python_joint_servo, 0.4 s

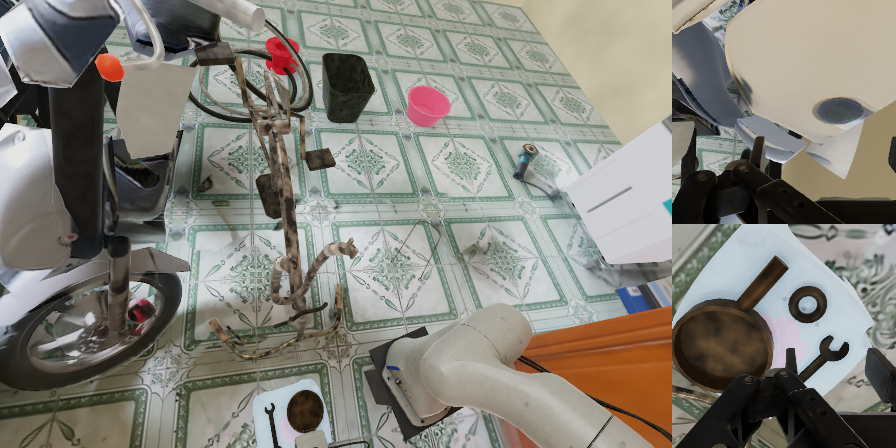R joints 9 -57 121 -148 95 141 14, -93 -24 249, 10 9 -99, -56 83 2, 53. L joints 0 -34 38 -115 3 108 38, 357 734 829, 46 -1 -89, 3 100 0, 87. Camera 81 -3 1218, 39 -34 -86, -37 -91 19
right.servo_j([0.164, -1.002, 2.115, -2.586, 1.653, 2.466, 0.251])
right.gripper.move(0.053)
left.servo_j([0.008, -0.595, 0.667, -2.005, 0.048, 1.893, 0.660])
left.gripper.move(0.087)

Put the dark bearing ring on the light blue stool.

right.servo_j([0.177, -0.975, 2.100, -2.600, 1.594, 2.456, 0.304])
